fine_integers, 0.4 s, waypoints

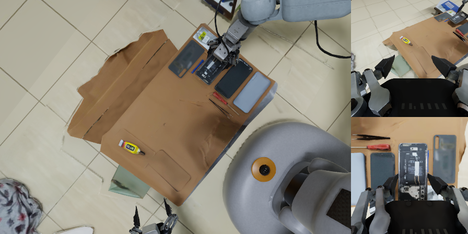R 491 -242 39, 4 40 -91, 99 -11 0, 74. L 417 306 162, 57 -45 -68, -61 -79 0, 92. Camera 476 66 966, 3 -5 -100, -83 -55 0
49136,-24203,3852,-21093,-18836,-4462,7403,41666,30567,16177,25223,-8624,10901,9220

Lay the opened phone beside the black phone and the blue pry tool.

48570,-25247,2369,-21204,-18803,-4426,6070,41673,30550,16187,25229,-8635,10917,9220
